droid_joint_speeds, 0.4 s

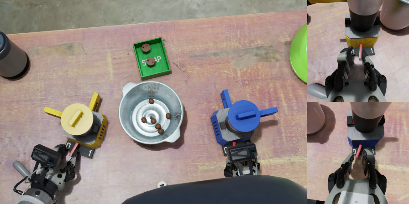R joints -29 -42 -48 -113 38 47 -68, 253 -208 46, 76 8 -64, 10 -99 0, 25. L joints 65 -29 0 -92 27 19 33, 303 255 41, 77 -40 -50, -45 -89 2, 24. Camera 194 27 1082, 22 -2 -98, -9 -100 0

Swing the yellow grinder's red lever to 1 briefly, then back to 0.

[0.03, -0.05, -0.03, 0.05, 0.04, -0.04, -0.01, 0.80, -0.05, 0.01, 0.01, 0.07, 0.05, -0.11, 0.00, 0.80]
